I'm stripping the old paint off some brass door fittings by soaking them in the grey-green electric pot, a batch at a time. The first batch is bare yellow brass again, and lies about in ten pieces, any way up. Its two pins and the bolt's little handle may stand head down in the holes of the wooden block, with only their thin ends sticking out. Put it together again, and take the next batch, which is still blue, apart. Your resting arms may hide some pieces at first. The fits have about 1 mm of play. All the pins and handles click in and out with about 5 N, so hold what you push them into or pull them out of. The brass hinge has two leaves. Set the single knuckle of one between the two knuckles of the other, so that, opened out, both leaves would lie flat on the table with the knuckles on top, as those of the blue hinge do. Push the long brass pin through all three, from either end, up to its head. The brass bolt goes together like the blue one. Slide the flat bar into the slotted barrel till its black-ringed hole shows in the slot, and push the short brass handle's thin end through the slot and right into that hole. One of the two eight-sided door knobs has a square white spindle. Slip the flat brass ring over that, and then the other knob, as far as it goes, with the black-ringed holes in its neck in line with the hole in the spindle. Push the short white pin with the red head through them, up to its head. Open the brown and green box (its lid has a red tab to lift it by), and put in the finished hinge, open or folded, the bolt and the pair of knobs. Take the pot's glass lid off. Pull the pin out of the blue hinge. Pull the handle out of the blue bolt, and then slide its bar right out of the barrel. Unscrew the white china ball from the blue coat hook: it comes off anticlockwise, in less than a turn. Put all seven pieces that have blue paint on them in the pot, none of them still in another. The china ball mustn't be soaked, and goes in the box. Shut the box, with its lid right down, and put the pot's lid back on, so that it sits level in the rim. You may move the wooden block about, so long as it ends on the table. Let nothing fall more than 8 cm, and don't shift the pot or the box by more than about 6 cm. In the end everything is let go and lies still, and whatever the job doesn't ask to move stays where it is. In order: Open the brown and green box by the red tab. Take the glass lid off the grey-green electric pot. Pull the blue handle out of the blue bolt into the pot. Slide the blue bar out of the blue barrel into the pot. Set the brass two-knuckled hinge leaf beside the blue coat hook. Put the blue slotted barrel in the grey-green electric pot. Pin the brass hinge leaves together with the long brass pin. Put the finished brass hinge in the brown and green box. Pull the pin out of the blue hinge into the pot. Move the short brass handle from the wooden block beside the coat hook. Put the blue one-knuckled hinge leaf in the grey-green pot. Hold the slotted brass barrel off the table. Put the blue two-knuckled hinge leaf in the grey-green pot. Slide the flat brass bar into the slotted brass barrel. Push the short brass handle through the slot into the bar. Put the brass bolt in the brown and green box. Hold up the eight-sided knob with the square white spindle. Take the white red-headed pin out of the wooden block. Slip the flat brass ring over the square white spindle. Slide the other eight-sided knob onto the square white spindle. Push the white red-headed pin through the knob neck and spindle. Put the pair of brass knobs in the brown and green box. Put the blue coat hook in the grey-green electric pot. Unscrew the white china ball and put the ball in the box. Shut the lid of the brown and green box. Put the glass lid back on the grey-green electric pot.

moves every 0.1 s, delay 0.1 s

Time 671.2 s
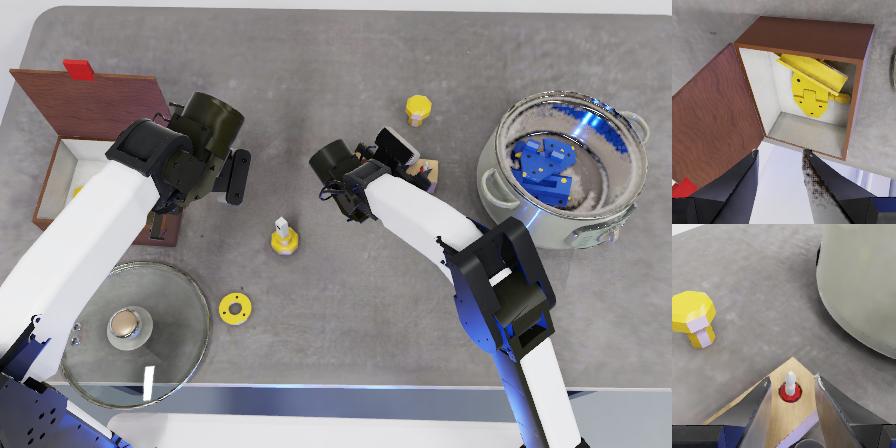C566 R539704369565548558567500426026 L439666344456577547479542412027

R502506503
R502507502
R502508503
R503508504
